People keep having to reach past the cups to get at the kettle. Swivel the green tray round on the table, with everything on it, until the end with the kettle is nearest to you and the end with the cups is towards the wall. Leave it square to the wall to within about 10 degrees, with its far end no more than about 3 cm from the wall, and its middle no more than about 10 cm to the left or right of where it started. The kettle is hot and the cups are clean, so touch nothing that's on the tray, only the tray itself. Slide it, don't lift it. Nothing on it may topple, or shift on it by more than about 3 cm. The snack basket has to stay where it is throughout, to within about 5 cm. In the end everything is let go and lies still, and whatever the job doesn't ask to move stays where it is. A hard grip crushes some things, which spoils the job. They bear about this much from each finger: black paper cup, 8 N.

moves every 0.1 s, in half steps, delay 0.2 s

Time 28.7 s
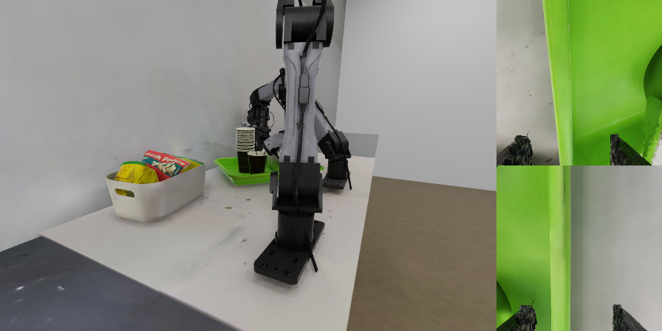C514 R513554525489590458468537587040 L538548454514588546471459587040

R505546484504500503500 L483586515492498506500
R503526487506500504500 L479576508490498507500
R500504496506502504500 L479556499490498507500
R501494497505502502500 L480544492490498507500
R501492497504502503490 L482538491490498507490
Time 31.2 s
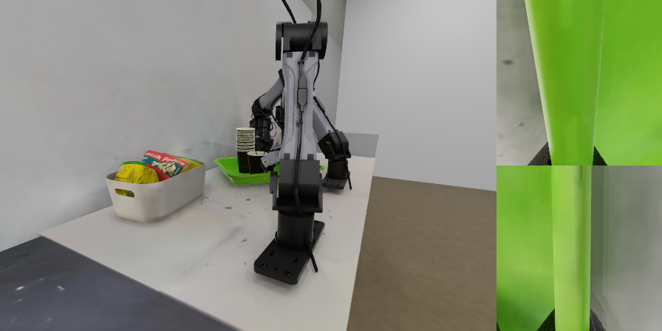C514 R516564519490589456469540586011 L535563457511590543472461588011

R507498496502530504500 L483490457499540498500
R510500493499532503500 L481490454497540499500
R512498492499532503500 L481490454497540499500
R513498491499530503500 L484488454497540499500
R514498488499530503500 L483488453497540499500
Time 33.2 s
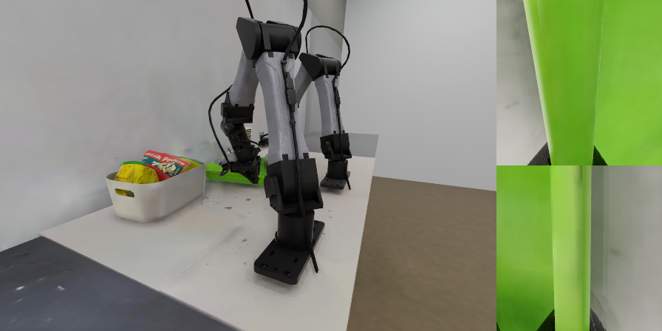C514 R529564505466590471531540587011 L504563445535590526534462586011

R485494510506520504500 L470490493497522495500
R486494512506516504500 L475488495495516496500
R486496512506512504500 L478488496495510496500
R488496511506508504500 L485488497495506496500
R490494512506504504500 L490488498
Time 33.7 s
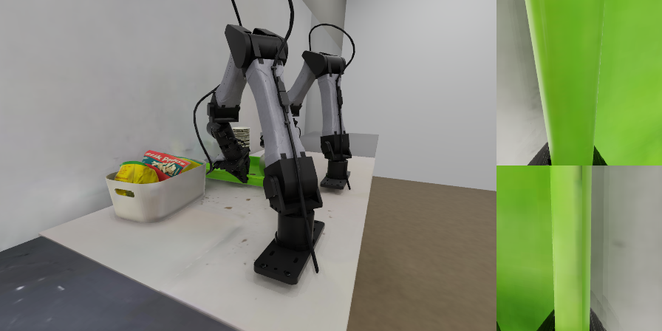C514 R529564503463590475542540582011 L496563447538590522545462581011

R490494512506500504500 L495490498498500496500
R490496512506498504500 L496490497
R492496511506498504500 L498490496
R492496511506498504500 L498490496
R495496507504498503530 L501492493497498495530
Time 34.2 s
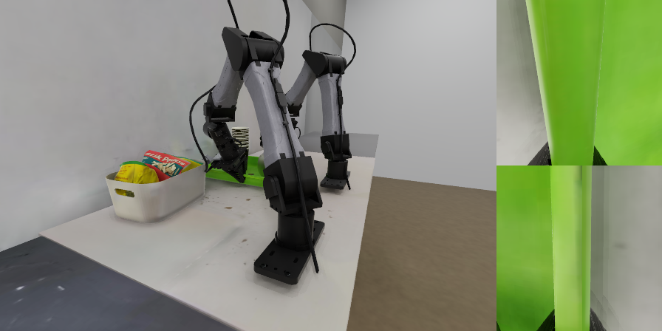C514 R528564503463590476544540581011 L494563447538590521547462580011

R498496501501498502530 L504492489495498494530
R505484497497496499516 L505478479492500493516
R512472492492494497500 L508464471492502493500
R521444496489494496500 L507436461491502491500
R524420503489494496500 L503412449491502491500
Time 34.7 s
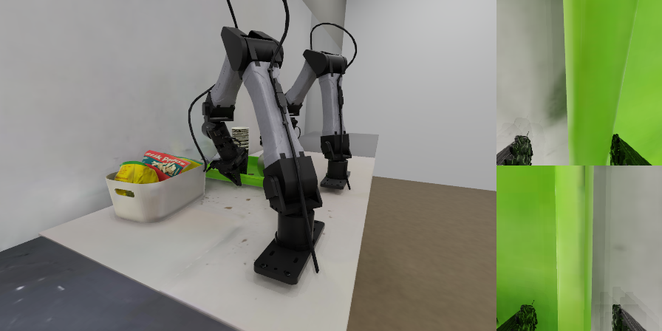C514 R528563503463590477543539581039 L493563446539590519546464581040

R528396511489496496500 L500376451496500493500
R530384511488498495500 L499348453
R528390511489498496516 L497344463504500498515
R524398512492498497516 L497354472506500499515
R519428511496498497523 L500392482506500499523
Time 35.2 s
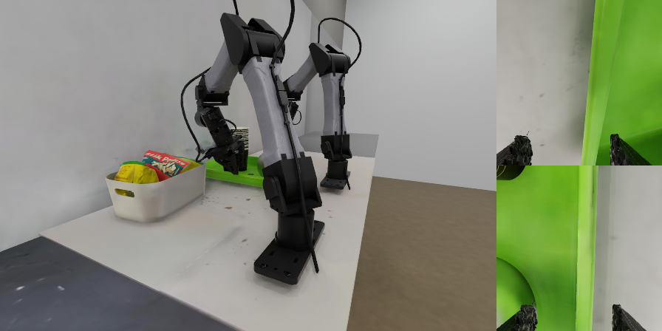C514 R529545509462590477542539582043 L491549440541590515545466583043

R512452514499500498515 L502422490507500501516
R511480504496498497508 L506448490506500499508
R512492501 L509458491
R513498498 L510462493
R512500501 L510462493506500499500
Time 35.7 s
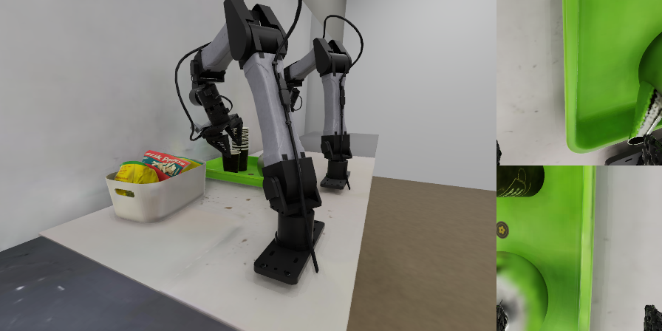C514 R530533513460589480542537583070 L488536439539590518545464582069

R510500502 L511462495506500499500
R510500502 L509464495506500499500
R508502503 L506474499
R506506499 L507488501
R504510500 L505498502
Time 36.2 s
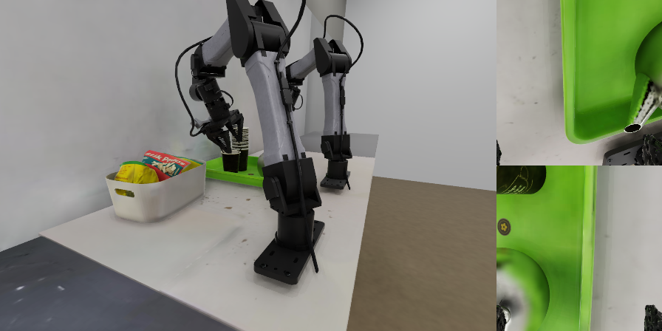C514 R531532513460589479542538583070 L488532438538590519545464581069

R503510501 L504502503
R503508501 L504502503
R501504502 L501504502
L501504502
L499504503
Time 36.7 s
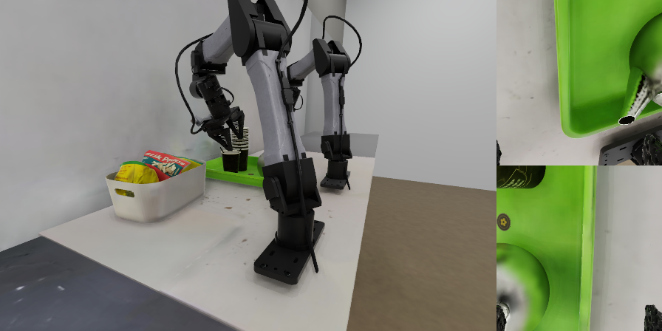C514 R531533513462590477542539582070 L489531438539590520545462581069

L498504501
L498504501
L498504501
L498504501
L498504501
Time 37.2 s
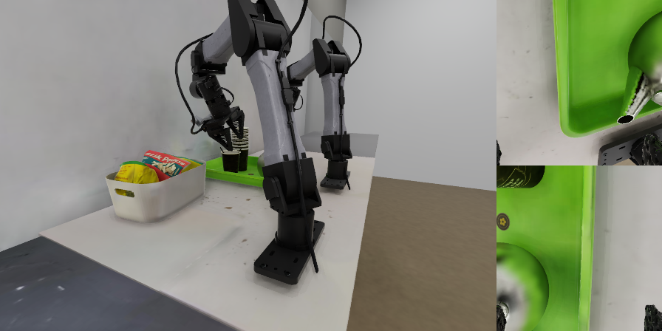C514 R531533513462590477542539582070 L489531438539590520545462581069

L498504501
L498504501
L500504500
L500504500
L501504502
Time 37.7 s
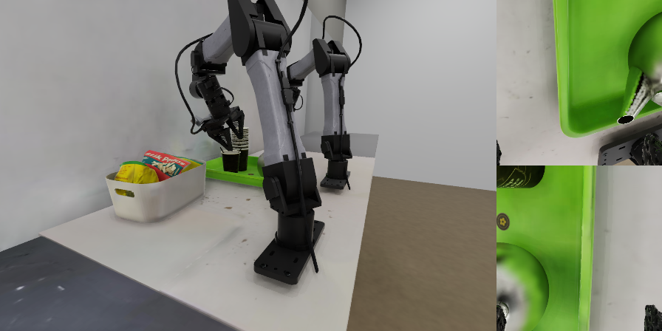C514 R531533513462590477542539582070 L489531438539590520545462581069

L501504502
hold
hold
hold
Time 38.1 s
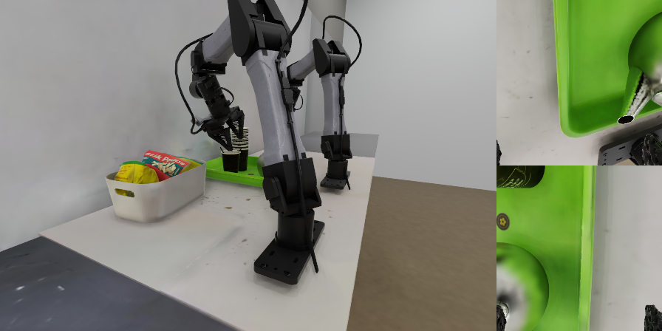C514 R531533513462590477542539582070 L489531438539590520545462581069

done
